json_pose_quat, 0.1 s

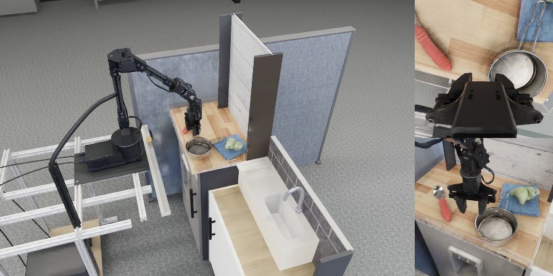R 241 2 61, 0 1 -100, 28 -96 -1, 36. Camera -13 -979 878, 23 73 -65, 95 -31 -1
{"arm": {"position": [0.241, 0.002, 0.061], "rotation": [0.003, -0.990, -0.143, -0.001], "gripper": 0.036}}

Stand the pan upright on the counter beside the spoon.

{"arm": {"position": [0.241, -0.002, 0.054], "rotation": [0.000, -0.996, -0.086, -0.001]}}
